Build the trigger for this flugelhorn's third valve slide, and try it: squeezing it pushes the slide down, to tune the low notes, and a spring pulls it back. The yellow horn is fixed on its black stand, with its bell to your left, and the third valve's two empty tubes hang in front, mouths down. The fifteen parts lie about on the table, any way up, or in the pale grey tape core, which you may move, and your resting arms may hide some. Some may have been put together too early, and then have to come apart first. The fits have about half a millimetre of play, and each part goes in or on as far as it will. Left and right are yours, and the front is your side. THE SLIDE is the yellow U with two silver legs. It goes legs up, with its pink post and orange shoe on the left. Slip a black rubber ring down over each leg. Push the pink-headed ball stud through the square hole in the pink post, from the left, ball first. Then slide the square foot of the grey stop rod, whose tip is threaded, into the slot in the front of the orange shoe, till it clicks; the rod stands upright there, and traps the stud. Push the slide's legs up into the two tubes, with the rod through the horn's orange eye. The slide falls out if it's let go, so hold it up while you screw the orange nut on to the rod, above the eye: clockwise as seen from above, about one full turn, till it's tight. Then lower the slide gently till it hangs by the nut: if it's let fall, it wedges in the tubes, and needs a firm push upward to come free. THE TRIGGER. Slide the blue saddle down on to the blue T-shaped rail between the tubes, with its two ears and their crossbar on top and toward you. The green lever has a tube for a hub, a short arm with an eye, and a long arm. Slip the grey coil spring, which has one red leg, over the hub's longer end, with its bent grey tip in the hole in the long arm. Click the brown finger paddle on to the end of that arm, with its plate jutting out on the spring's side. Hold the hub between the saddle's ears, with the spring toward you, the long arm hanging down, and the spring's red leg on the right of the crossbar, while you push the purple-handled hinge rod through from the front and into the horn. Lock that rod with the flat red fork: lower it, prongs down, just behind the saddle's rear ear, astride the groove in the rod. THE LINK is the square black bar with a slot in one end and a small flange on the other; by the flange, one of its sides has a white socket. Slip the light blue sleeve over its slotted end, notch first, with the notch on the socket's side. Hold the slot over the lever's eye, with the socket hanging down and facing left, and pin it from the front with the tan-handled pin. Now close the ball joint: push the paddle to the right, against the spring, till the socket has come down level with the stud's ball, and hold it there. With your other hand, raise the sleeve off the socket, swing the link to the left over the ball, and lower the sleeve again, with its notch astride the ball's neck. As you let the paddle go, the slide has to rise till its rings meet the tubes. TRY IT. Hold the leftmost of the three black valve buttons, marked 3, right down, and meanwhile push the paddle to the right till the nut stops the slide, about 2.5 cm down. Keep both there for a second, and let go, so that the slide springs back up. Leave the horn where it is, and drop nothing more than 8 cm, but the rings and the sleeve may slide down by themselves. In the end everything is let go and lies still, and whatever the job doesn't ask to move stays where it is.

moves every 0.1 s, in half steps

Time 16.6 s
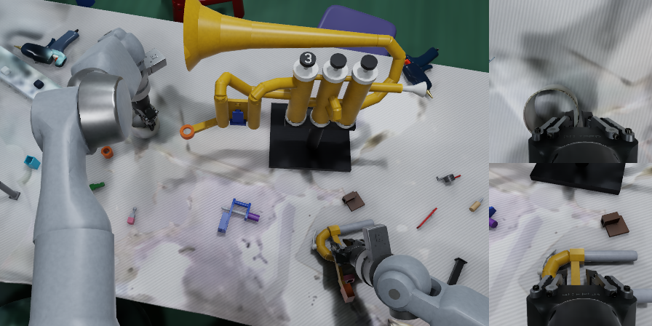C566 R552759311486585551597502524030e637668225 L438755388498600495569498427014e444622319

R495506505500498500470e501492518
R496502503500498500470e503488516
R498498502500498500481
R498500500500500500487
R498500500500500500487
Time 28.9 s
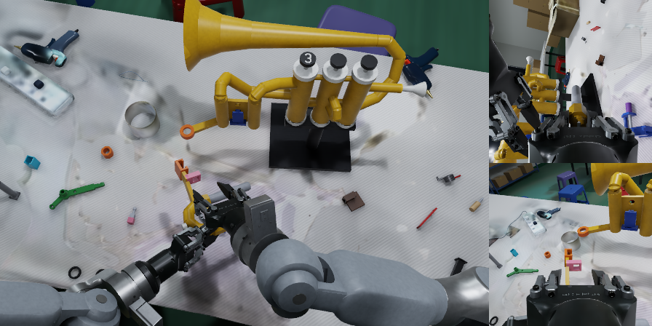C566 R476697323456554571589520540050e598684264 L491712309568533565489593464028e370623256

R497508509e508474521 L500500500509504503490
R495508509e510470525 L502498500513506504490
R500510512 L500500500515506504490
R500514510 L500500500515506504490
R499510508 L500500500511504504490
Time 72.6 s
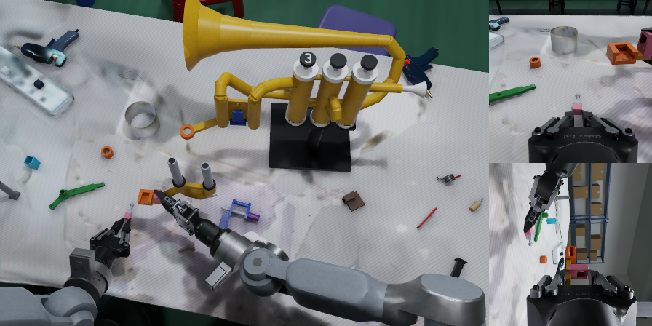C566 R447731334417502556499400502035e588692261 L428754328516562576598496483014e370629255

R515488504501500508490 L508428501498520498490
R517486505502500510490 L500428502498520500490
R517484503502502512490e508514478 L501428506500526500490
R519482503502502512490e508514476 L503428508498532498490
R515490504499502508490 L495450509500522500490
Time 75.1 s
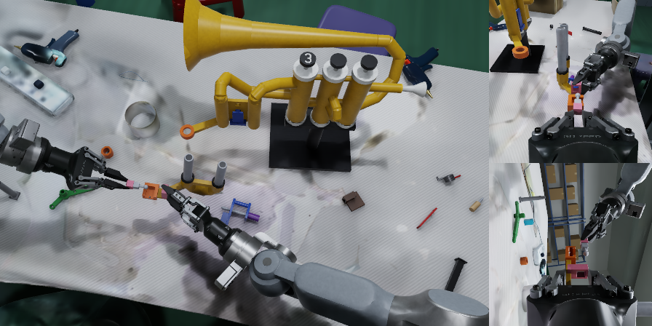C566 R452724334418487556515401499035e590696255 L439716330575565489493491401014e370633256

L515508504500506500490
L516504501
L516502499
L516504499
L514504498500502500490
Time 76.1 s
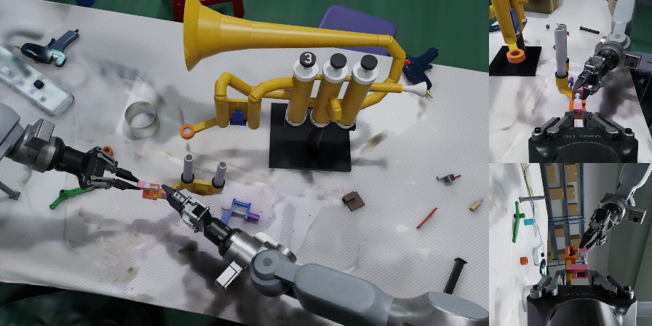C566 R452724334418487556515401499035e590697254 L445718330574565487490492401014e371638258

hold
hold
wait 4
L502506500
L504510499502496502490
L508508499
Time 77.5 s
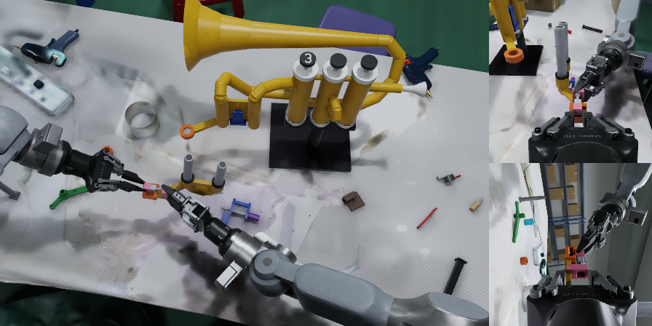C566 R452724334418487556515401499035e590697253 L448720330574566489492492401014e371637257

L508502499
L508502497
L510502498
L512502498
L508502499
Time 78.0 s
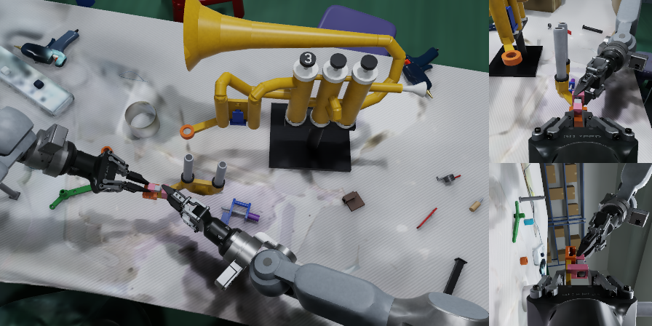C566 R452724334418487556515401499035e590697253 L450720330574566489492492401014e371637257

L504500497
L502500498
L502500500
L502502500
hold
L504500499
hold
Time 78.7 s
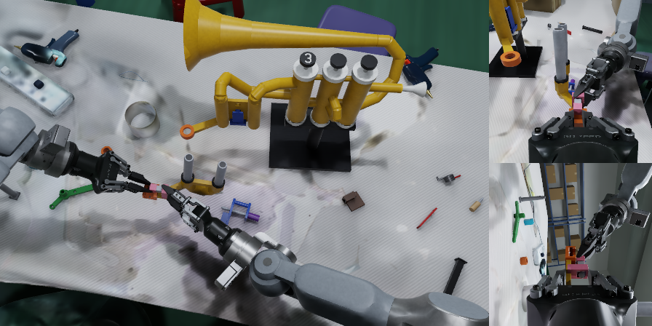C566 R452724334418487556515401499035e590697253 L451720330574566489492492401014e371637258

L504502499
hold
L508502499e500492500
L512502498e500492502
L512500498
L512500498
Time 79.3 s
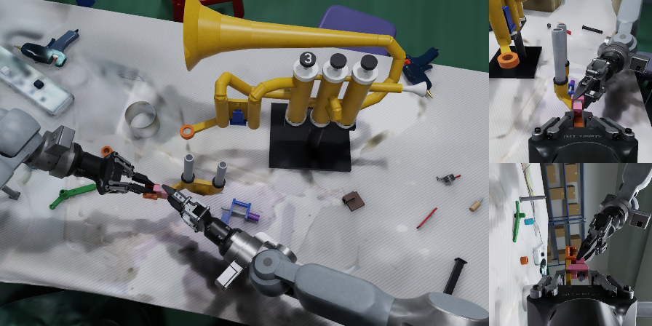C566 R452724334418487556515401499035e590697253 L453721329574566489492492401014e371637258

L512500498
L510500498
L506500499
hold
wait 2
L502500500500500500514
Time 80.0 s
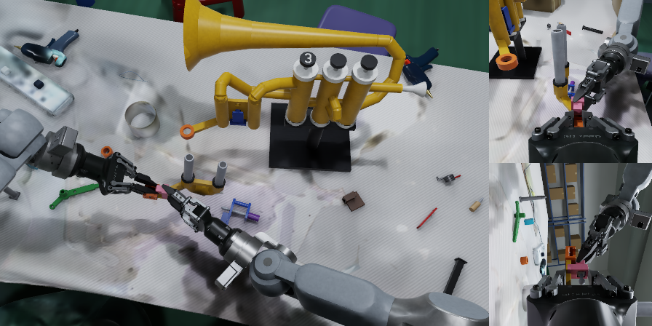C566 R452724334418487556515401499035e590697253 L454721329574566489492492401014e371637258

L500500500500500500511
L500500500500500500508
hold
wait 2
L478484502
L456468506
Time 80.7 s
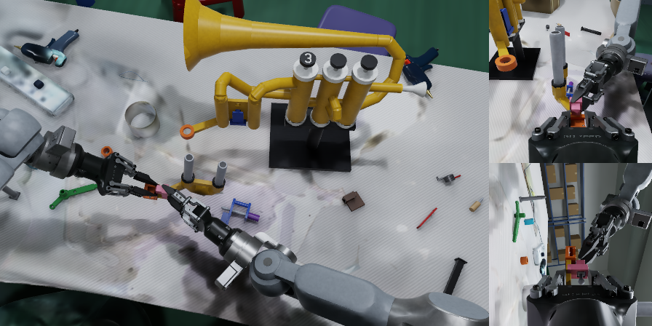C566 R452724334418487556515401499035e590697253 L452719329574566488491492401023e371635258

L431444512496490501509
L423428513492480499509
L419448512488474502506
L426472507486474502500
L445492499488480502500
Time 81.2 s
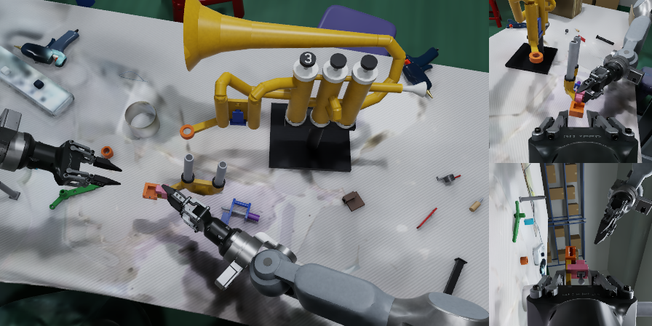C566 R452724334418487556515401499035e590697253 L435706332576565496509483402031e369622253

L440496502489478504500
L432498504485474505500
L441500502489480506500
L443504502491480506500e506460497
L436508503489474506500
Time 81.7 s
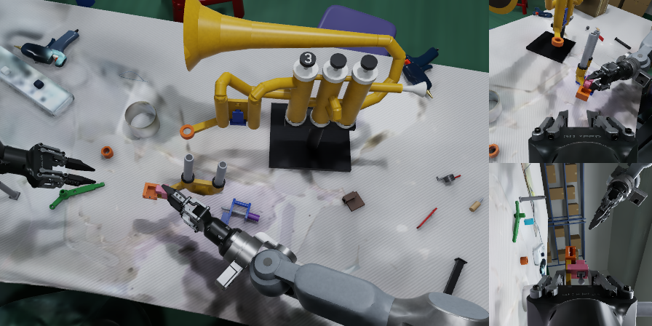C566 R452724334418487556515401499035e590697253 L421706333574567504529474408031e370613251

L444506504491480508500
L445510501491480508500
L436514503489474508500
L443512500491480508500
L445514501491480508500
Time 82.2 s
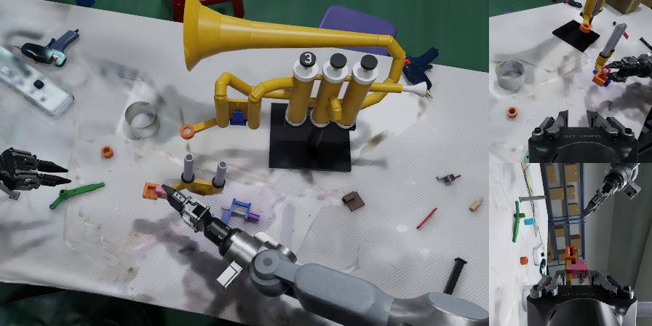C566 R452724334418487556515401499035e590697253 L408709334568572512547469418031e371606250

L436518503490476510500
L441516500492480510500
L443516502492480512500
L435522501490478514500
L443518502494482511500
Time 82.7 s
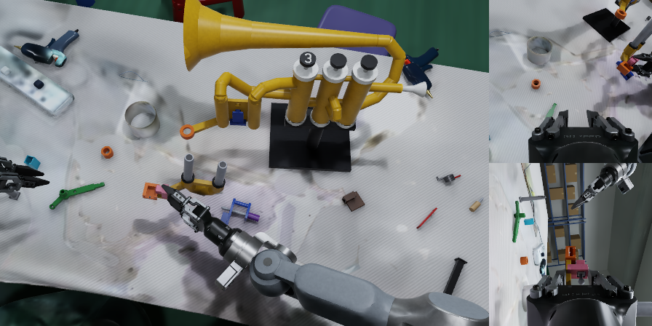C566 R452724334418487556515401499035e590697253 L393714336558579518565469431031e372603249

L443520502494480511500
L435526501490478514500e506484509
L443522500492482514500e506488509
L444522504495482515500
L438526503493480516500
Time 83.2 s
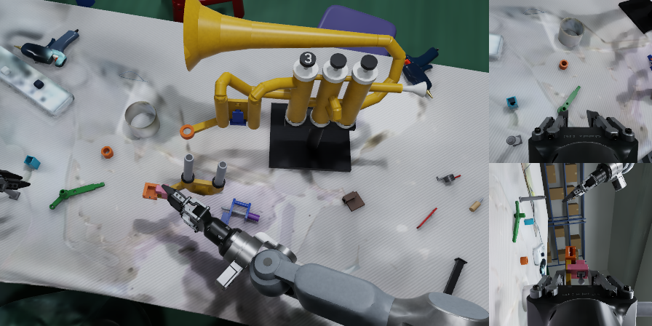C566 R452724334418487556515401499035e590697253 L378720337544587522579473446031e372601250

L445526499494482513500
L446528503495482515500
L441536500493482517500
L448532503495484515500
L448534503495484515500
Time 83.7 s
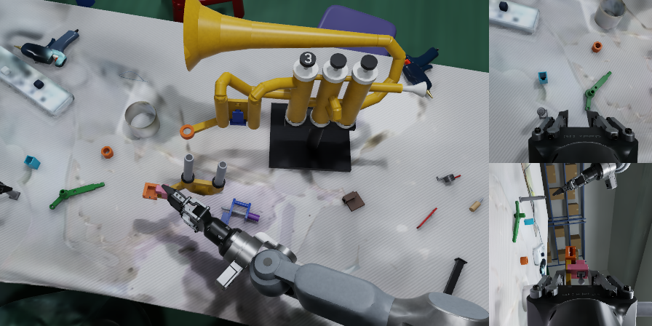C566 R452724334418487556515401499035e590697253 L363729337528593523590483461031e372603252

L446536503495484517500
L452536502495486515500
L472520503497492509500
L480518503497494509500
L478524502497494509500
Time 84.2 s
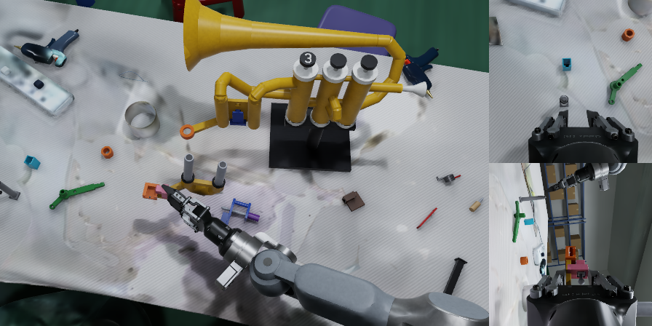C566 R452724334418487556515401499035e590697253 L354737338515596522595491470031e371607253

L484526503497494507500
L484520501497494507500
L489512504499496506500e502502510
L490512502499498506500e504498510
L492510501
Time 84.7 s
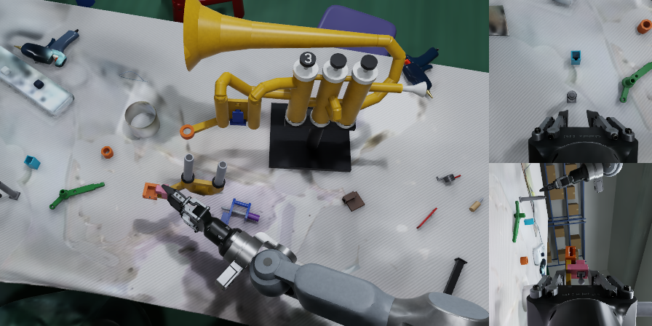C566 R452724334418487556515401499035e590697253 L351742338510597520596496474031e371610254

L494508503500498502500
L492510503501496504500
L492508503
L498506502498498502500
hold
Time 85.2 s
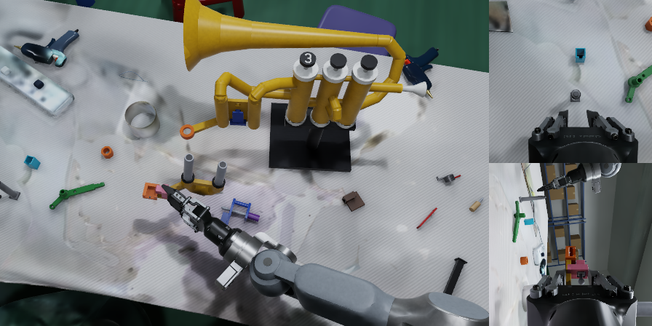C566 R452724334418487556515401499035e590697253 L349744338507598520597498476031e371612254

hold
hold
hold
L502522514
L504540526
L507546527
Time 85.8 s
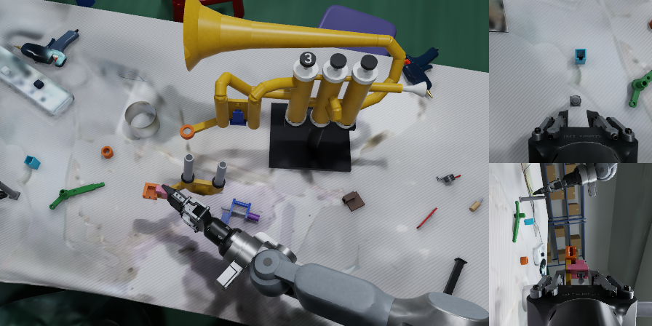C566 R452724334418487556515401499035e590697253 L350750341506598519597499476031e370619255

L499520518
L498514514502498498500
L498518513
L504524510
L502516510
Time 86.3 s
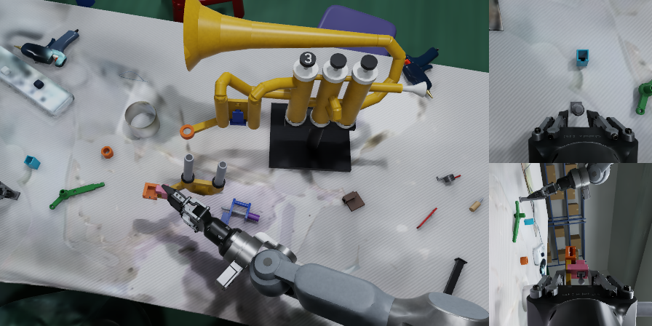C566 R452724334418487556515401499035e590697253 L350755343507598519597498476031e370628255

L499512508
L501512506
L501510506
L501508506
L501508506
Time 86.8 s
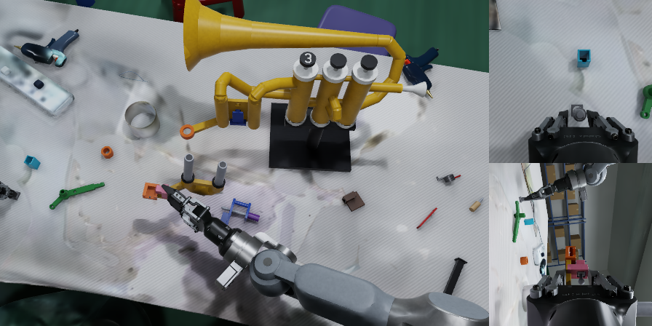C566 R452724334418487556515401499035e590697253 L350759345507598520597498476031e370633255

L501508504
L503504504500500500469
L500500502500500500469
L500498502500500498480
L500498502500500500486
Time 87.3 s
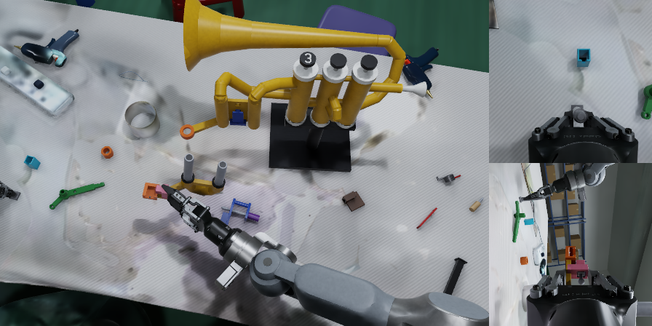C566 R452724334418487556515401499035e590697253 L350760345507598519597498476016e370635255

L501498504500500500485
L502498502500500500485
hold
hold
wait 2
L500472500
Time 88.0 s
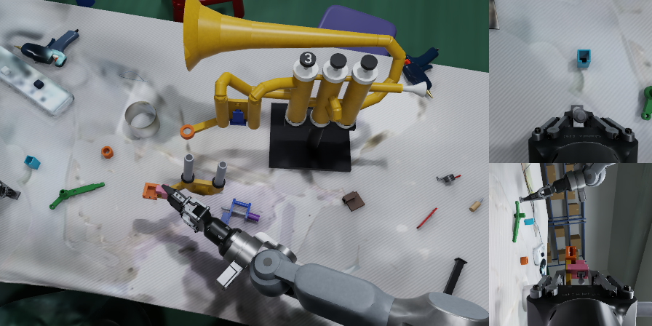C566 R452724334418487556515401499035e590697254 L351759345507598519597497476016e370633255

R500498502499500496490 L500446500500502500490
R500496502501498494490 L521444492500516502490
R503492504503498495490 L553462481498528500490
R505500505 L553482477496524499490
R503500504501498496490 L553486479496522499490
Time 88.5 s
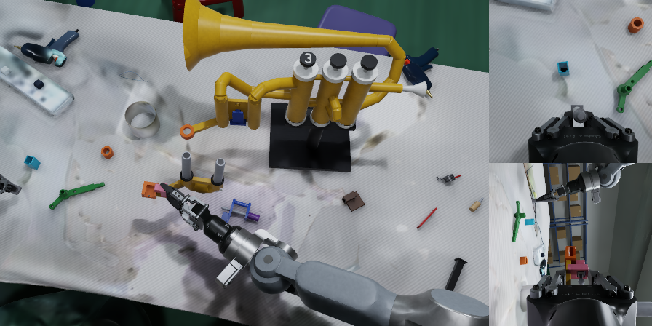C566 R451723335417489554512401498035e591695255 L358747343510598518592498462016e370619255

R503498504501498494490 L557482476496524501490
R505496503501498494490 L567478476498526500490
R504498501 L568480472498526500490e511440506
R505500503501500494490 L572482471498526500490e514444508
R503500504501498494490 L573482475498526500490
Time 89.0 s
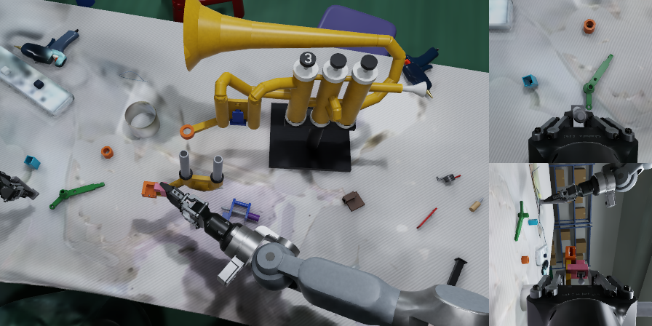C566 R452722335416492553508400498035e592694256 L374741337512598515582499442016e372606255

R503498504 L548490484498516498490
R505502503 L546490482498514500490
R504504501 L555484480498520500490
R504504501 L571480477498524500490
R504504501e501506492 L548490484500516500490
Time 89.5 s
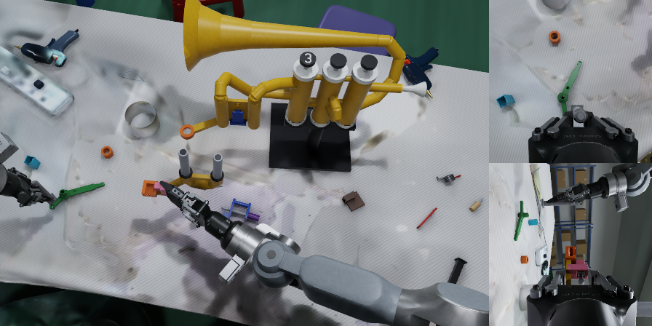C566 R452721335415492552508400497035e592693257 L386738333513598511572498431016e374600255

Re501506492 L548486486500516500490
L555484480498520500490
L572480479498524498490
L549488487500516498490e512478508
L546488486500516500490e512478508
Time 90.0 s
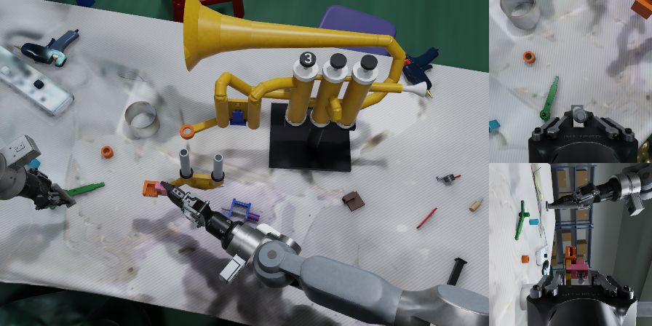C566 R452722336415492552507400497035e593694256 L400733329515598509559498419016e376594255

L555484480498520502490
L574480479498524500490
L546488486498514500490
L546490484498514500490
L556486482498522500490
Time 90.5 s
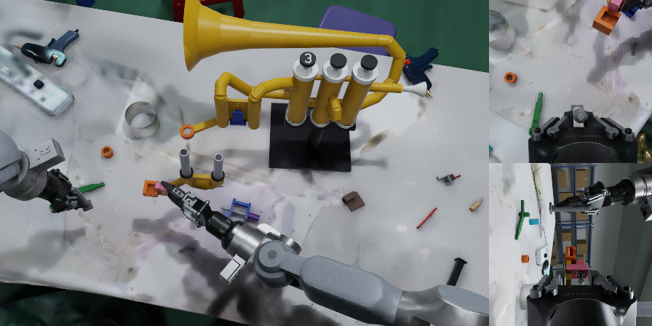C566 R452722336415492552507400497035e593694256 L411730325515599506547498412016e378591256

L574480479498526498490
L544488486500514500490
L544490486500516500490
L556486482498522500490
L572480481498526500490e516484522
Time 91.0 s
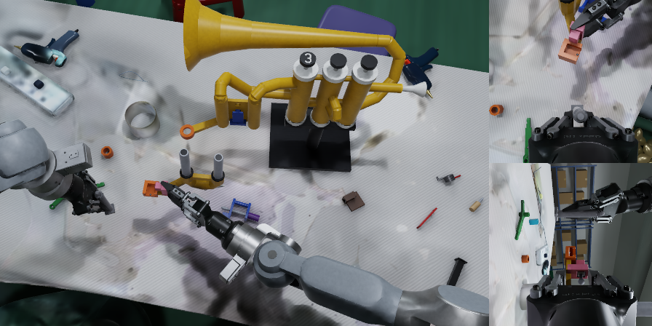C566 R452722336415492552507400497035e593694256 L427725321516599502528497404016e379589258

L572482483498526500490e519482527
L572482483498528500490
L564484483498524500490
L555486490498522500490
L544490496498522500490
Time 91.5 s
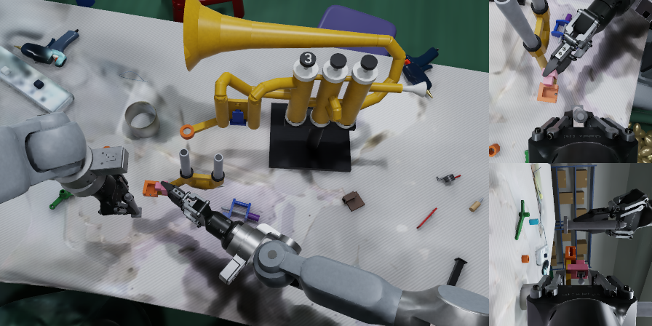C566 R452722336415492552507400497035e593694256 L443721317515599497506496400016e384587265

L535492500500518500490
L526494499500514500490e523484525
L520496499500510500490e522482521
Re499506492 L511498506500506502490
Re499506492 L506500509
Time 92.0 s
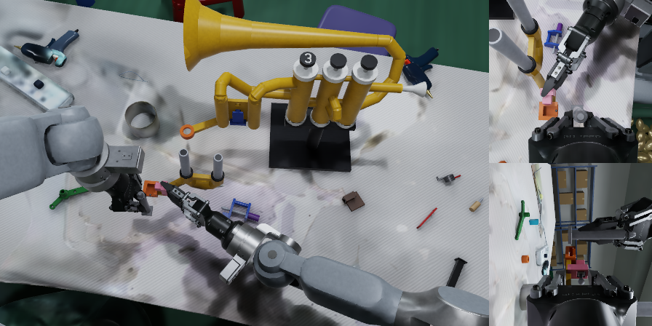C566 R452722335415492552507400497035e592694255 L448720318514599495496496400016e388584270

L502500514
L500500514
L500500514500502500490
L502500514
L500500510
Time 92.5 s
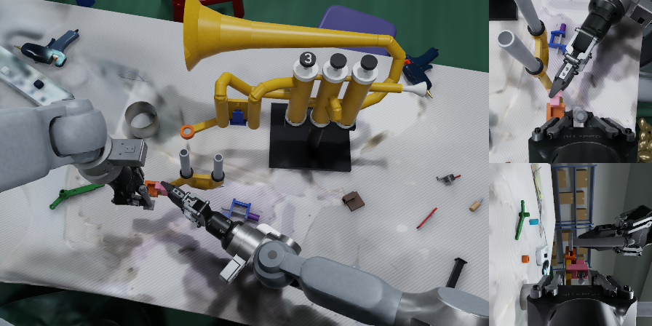C566 R452722336415492552507400497035e592694255 L449720321514599495495496400016e389584273

L499500504
hold
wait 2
L501500506
L502498510498498500490
L500498510
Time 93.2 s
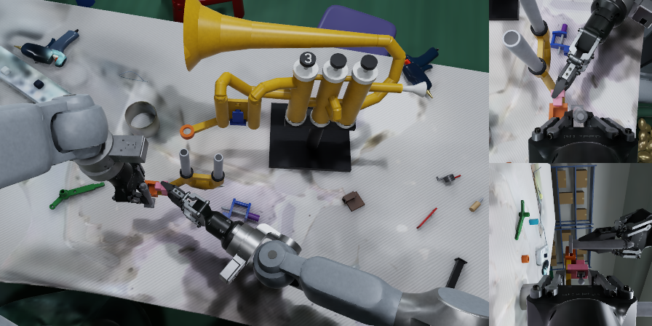C566 R452722336415492552507400497035e592694255 L449719322514599495496495400016e390584274

L499500506
L498500502
hold
L501500504
hold
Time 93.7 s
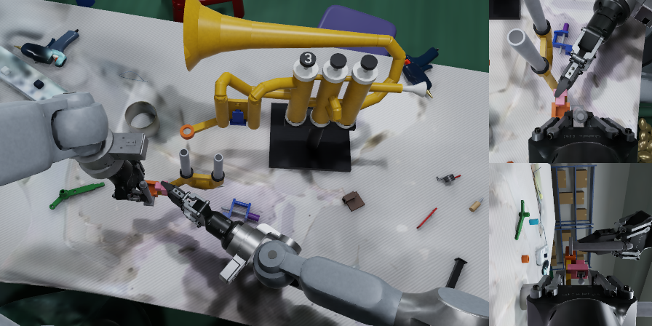C566 R452722336415492552507400497035e592694255 L449719323514599495496495400016e390584274

hold
L500500502
L501500504
hold
L500500502
L501500506
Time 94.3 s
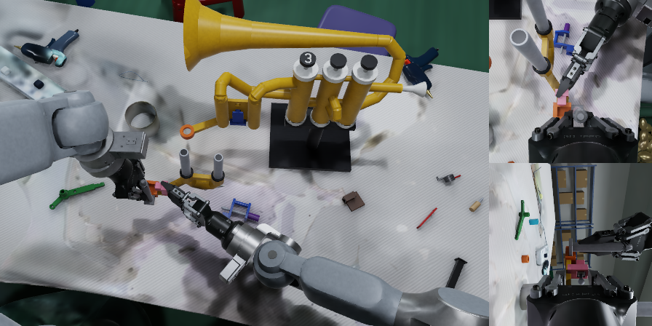C566 R452722336415492552507400497035e592694255 L449720324514599495496495400016e391584275

L500500512
L500500514
L499498516
L499498520
R497498496 L498498525
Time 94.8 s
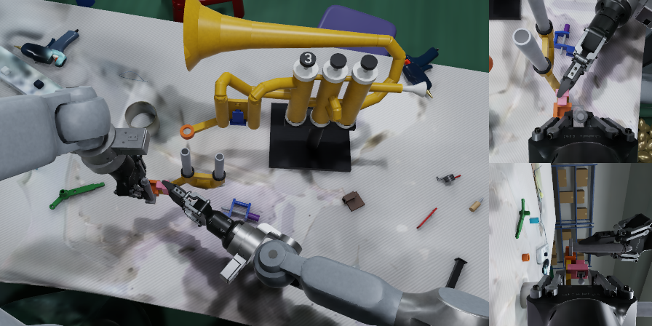C566 R453722336416493553507400497035e592694255 L449720325514599493495493400016e392585277

R495498497 L498498523
R495498495 L496498525
R495496493 L497498529
R493496493 L497496531
R492494491 L500500500500500500490
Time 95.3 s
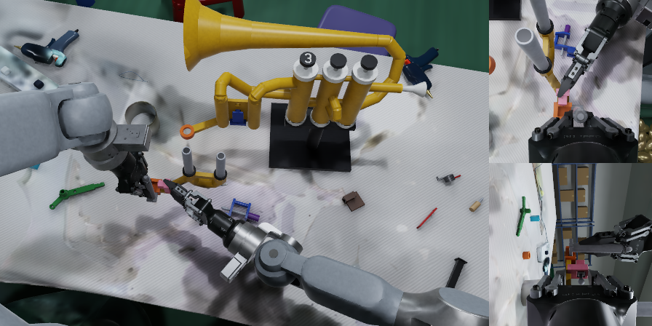C566 R453722337416493554507400497035e593694255 L450720326514599492495492400016e393585279

R492494489 L500500500
R490494490
R493494493 L501500504
R493494493 L501500506
R493494493 L501500506
R493494493 L500500500
R493494495 L499500496
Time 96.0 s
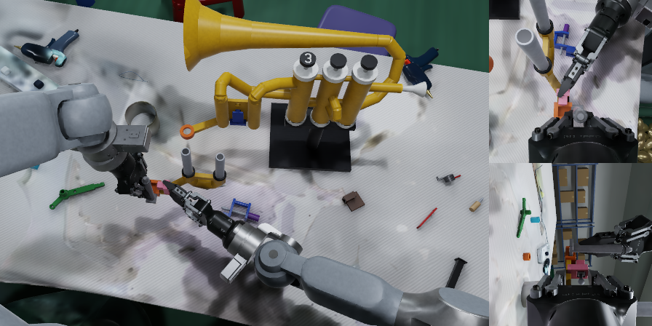C566 R453722336416493553507400498035e593694255 L449720325514599491495492400016e393585278

R495494495 L499500494
R495494497 L501500492
R498496498 L500502490
L500502488
R498496502 L502502489
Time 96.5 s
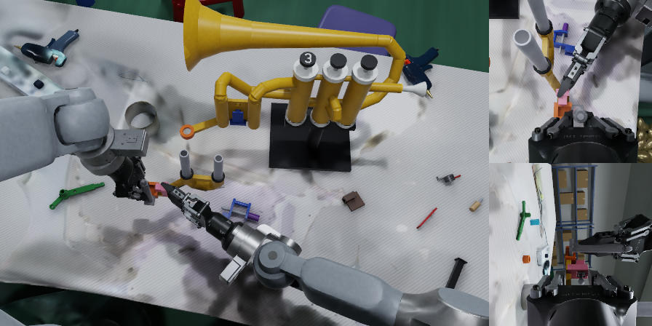C566 R452722335415493552507400498035e592694255 L449720324514599493495493400016e391584276

R501498504 L503502493
R501498504 L503502493
R501498504 L503502493
R501498504 L503502493
R501498504 L505504493
L505504493
L505504493
L501502496500498500490
L500500498502496500490
L501500504
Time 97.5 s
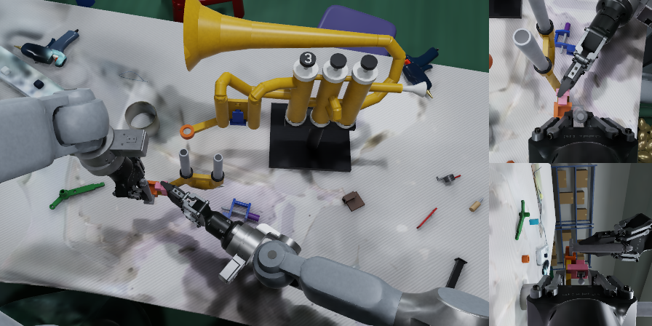C566 R452722336415493553507400497035e592694255 L449719324514599494497494400016e391584276

L499504506502498500490
L499504506
L500502510
L498502514
L499502518
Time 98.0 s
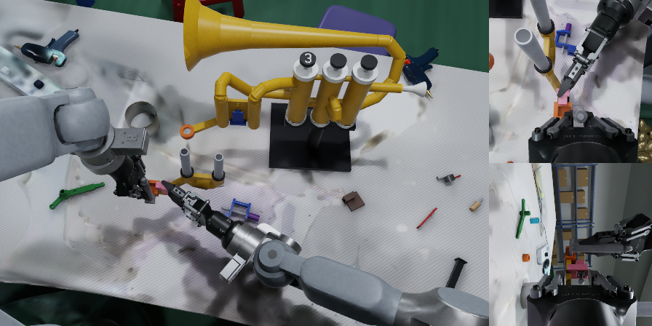C566 R453722336416493553507400498035e592694255 L449720325514599493497494400016e391585276

R499500496 L499502518
R499498494 L498500521
R497498492 L498500523
R497498492 L498500523
R497500494 L496502515
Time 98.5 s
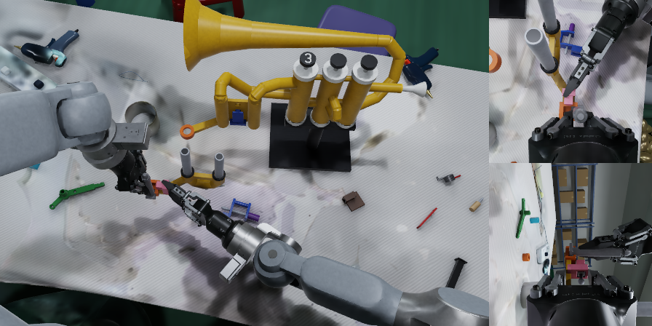C566 R453722336416493553507400498035e592694255 L449720328514599494497494400016e393585278

R497498494 L497502517
R497500494 L497502517
R499500496 L497502519
R499498496 L497500519
R497498496 L500500500500500500490
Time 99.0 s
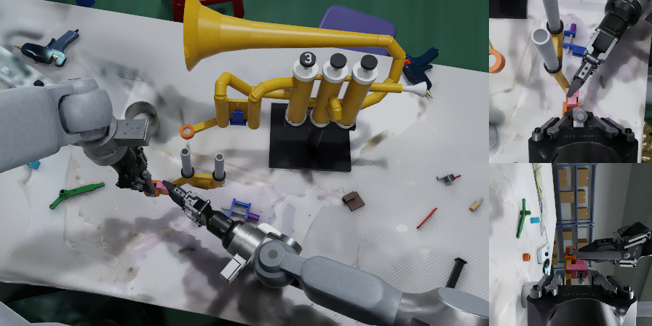C566 R453722336416493553507400498035e592694255 L449720329514599493497493400016e394585280

R497498496
R497498496
R497498496
R497498496
R497502494 L499500506
R497504492 L500500510504500499490
R497508492498500498490 L498498514
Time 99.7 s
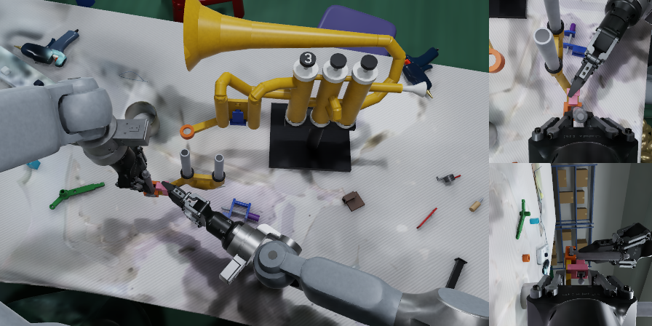C566 R453722336415493553507400497035e592695255 L449720329514599493497493400016e394585279

R497510492 L499498516506500501490
R496512490497498496490 L499496518506500501490
R498516488 L498494523506498501490
R498514490 L498494523506498501490
R498514490 L500494522506500501490
R498514490 L500494522506500501490
